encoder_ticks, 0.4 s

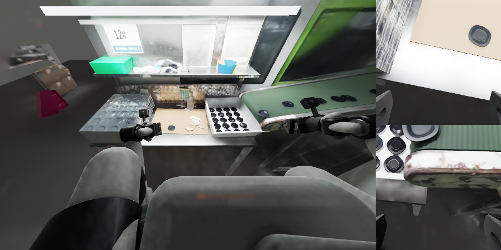R joints 40 65 72 -134 69 66 -10, 426 -451 296, 71 -7 -70, 6 -99 16, 89. L joints 20 10 18 -149 31 84 19, 467 277 205, 69 13 -71, 19 -98 1, 90. Torso joints 669. Base. Camera 64 61 664, 69 0 -72, 0 -100 0
2500,2790,2871,524,2835,2803,1934,89,2278,2164,2249,348,2405,2999,2268,90,669,0,0,2048

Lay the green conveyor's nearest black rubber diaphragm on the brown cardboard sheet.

2500,2790,2871,524,2835,2803,1934,89,2278,2164,2249,348,2405,2999,2268,89,669,19,5,2045
